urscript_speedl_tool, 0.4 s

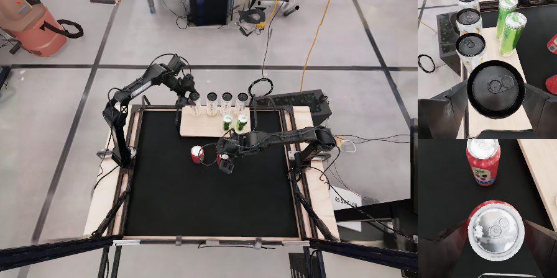R 72 878 301, -38 91 16, 36 -1 93, 66. L -72 818 579, 69 71 -12, -17 0 -99, 57. Camera 1032, 0 92 40, 100 0 0

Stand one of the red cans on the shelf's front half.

speedl(in_tool([0.000, 0.000, -0.002, 0.00, 0.00, 0.00]), a=5) # right
rq_move(92) # right
speedl(in_tool([-0.052, -0.058, 0.055, -0.02, 0.01, 0.01]), a=5) # left
rq_move(119) # left
